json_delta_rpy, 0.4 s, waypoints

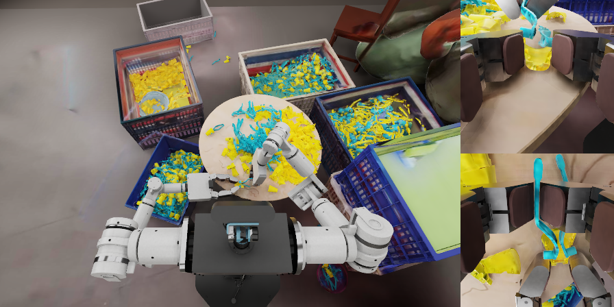R 414 -85 26, 6 10 -99, -100 3 -6, 13. L 384 0 19, 12 -98 -17, -99 -12 -1, 28. Camera -102 27 1354, 46 1 -89, 0 -100 -1

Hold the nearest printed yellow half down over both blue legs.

{"right": {"position": {"x": -1.5, "y": 2.8, "z": -1.0}, "rotation": {"roll": 0.0, "pitch": -0.2, "yaw": 0.0}}, "left": {"rotation": {"roll": 0.0, "pitch": 0.1, "yaw": 0.0}}}
